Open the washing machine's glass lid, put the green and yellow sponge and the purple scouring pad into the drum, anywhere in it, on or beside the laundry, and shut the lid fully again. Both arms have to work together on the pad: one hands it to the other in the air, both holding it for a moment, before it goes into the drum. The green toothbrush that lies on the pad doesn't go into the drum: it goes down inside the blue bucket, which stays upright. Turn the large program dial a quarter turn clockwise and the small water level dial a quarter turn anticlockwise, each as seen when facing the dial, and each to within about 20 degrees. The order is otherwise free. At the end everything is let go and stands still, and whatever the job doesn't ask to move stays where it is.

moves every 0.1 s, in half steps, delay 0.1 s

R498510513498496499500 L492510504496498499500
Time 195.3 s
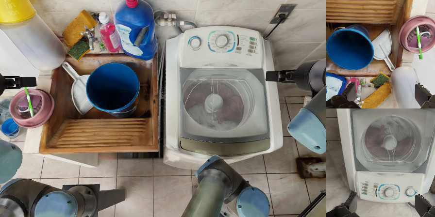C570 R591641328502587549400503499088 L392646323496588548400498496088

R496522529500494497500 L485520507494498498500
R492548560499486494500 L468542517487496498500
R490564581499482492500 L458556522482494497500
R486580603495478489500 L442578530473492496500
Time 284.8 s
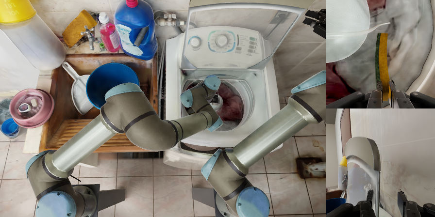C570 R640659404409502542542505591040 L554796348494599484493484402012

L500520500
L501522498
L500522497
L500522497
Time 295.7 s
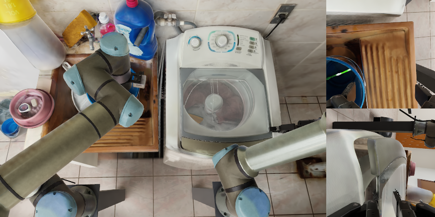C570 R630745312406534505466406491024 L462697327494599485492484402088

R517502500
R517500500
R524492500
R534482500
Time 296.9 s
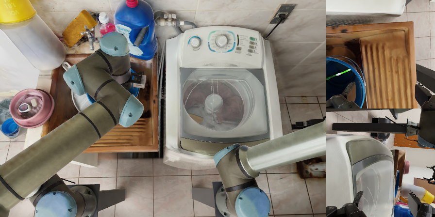C570 R648726311406534505466406491070 L462697327494599485492484402088

hold
hold
hold
hold
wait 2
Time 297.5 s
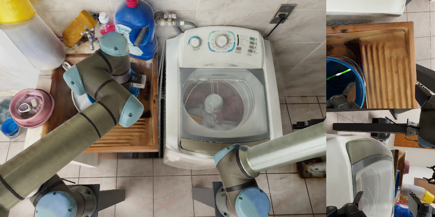C570 R648726311406534505466407491070 L462697327494599485492484402088

hold
hold
hold
hold
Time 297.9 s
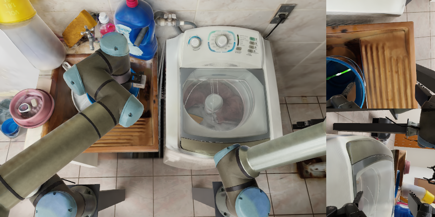C570 R648726311406534505465407490070 L462697327494599485492484402088

hold
hold
hold
hold
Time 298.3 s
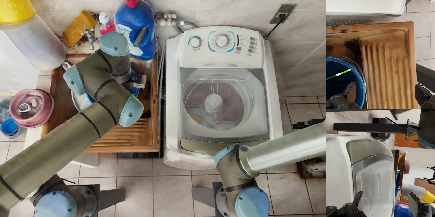C570 R648726311406534505465407490070 L462697327494599485492484402088

done
